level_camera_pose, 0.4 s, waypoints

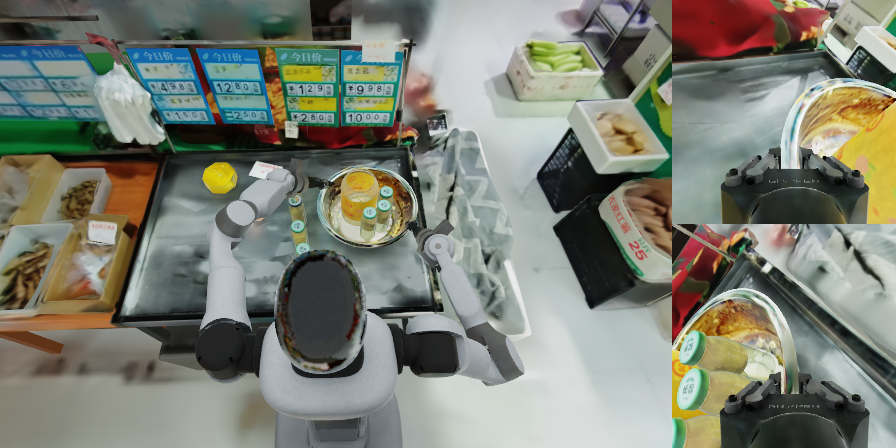R 257 1222 740, -15 68 72, 66 61 -44, 19. L -46 1223 950, 59 64 49, 79 -34 -52, 21. Camera 1324, -2 85 52, 100 2 0
R564806435485568572566561456019 L488806488559564549579466448021

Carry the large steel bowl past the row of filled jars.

R564796435485568572566561456000 L489797488560563549578466448000
